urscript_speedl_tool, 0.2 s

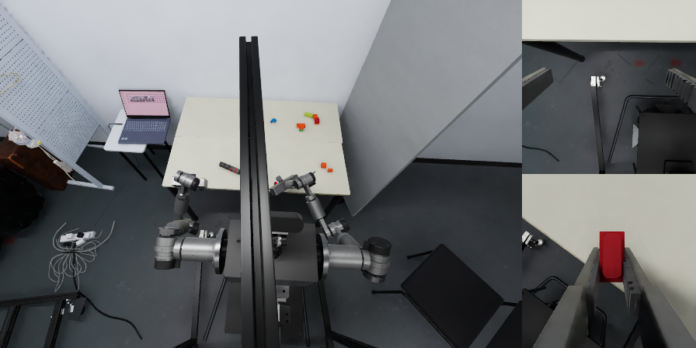R 97 1282 633, -26 87 42, 84 0 54, 15. L -357 1188 576, -1 95 30, 100 2 -4, 92. Camera 1338, 0 87 48, 100 0 0

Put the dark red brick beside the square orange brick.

speedl(in_tool([0.040, 0.087, -0.076, -0.32, 0.04, 0.60]), a=5) # right
rq_move(255) # right
speedl(in_tool([0.000, 0.000, 0.000, 0.00, 0.00, 0.00]), a=5) # left
rq_move(0) # left
